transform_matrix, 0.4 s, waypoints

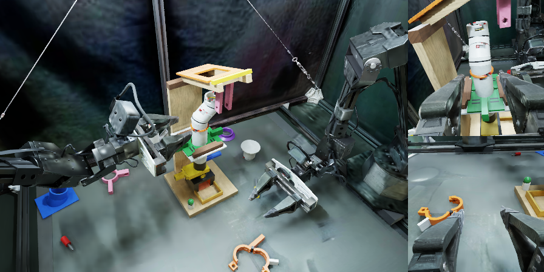R 62 -97 64, -13 98 -13, 99 13 -2, 46. L 214 36 237, 17 -99 1, -98 -17 -10, 46. Camera -225 189 633, 67 -32 -67, -42 -91 1
right matrix: -0.001 0.991 -0.133 0.062 0.129 0.132 0.983 -0.097 0.992 -0.016 -0.128 0.064; gripper: 0.046
left matrix: -0.104 -0.980 0.169 0.214 -0.008 -0.169 -0.986 0.036 0.995 -0.104 0.009 0.237; gripper: 0.046

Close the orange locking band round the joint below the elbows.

right matrix: -0.050 0.971 -0.235 0.022 0.250 0.240 0.938 -0.111 0.967 -0.012 -0.255 0.022; gripper: 0.047
left matrix: -0.105 -0.980 0.168 0.214 -0.008 -0.168 -0.986 0.036 0.994 -0.105 0.010 0.237; gripper: 0.047
